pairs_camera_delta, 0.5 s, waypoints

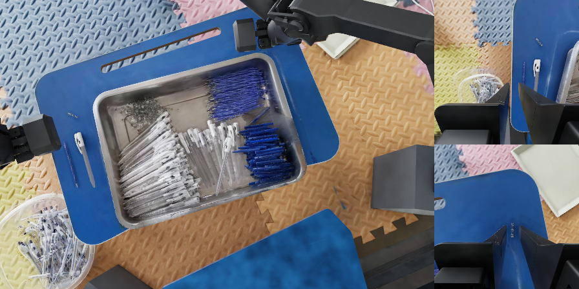R 125 -241 787, -5 -17 98, 99 -14 2, 18. L -359 13 650, -5 5 100, 94 -33 6, 13. Camera 761, 0 -17 -98

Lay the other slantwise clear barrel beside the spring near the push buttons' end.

R: position x=-8 y=+11 z=-52 rotation rx=-5.6 ry=-0.1 rz=+5.7 grip=-1 | L: position x=+0 y=+0 z=+0 rotation rx=+0.0 ry=+0.3 rz=-0.1 grip=+1
